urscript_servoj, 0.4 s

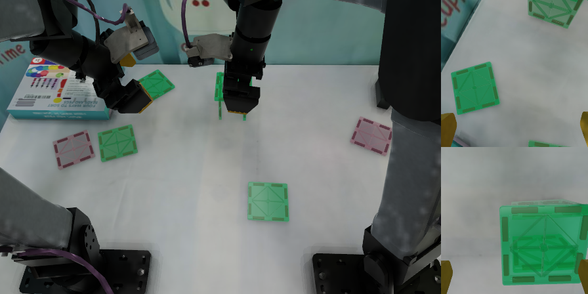R joints 32 111 89 -62 -8 -56, 324 -8 106, 3 17 -98, 100 -4 2, 92. L joints 6 88 57 -39 31 66, 331 181 116, 34 -48 -81, -89 -45 -11, 93. Camera -91 3 548, 53 3 -85, 3 -100 -2
servoj([0.5500, 1.9327, 1.5599, -1.0753, -0.1341, -0.9793]) # right
rq_move(2) # right
servoj([0.1134, 1.5350, 0.9909, -0.6816, 0.5477, 1.1499]) # left
rq_move(1) # left

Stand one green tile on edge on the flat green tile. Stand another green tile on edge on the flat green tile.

servoj([0.7682, 1.5532, 1.1099, -1.0445, 0.0445, -0.6727]) # right
rq_move(0) # right
servoj([-0.0448, 1.5050, 0.9590, -0.8293, 0.0209, 1.0595]) # left
rq_move(0) # left
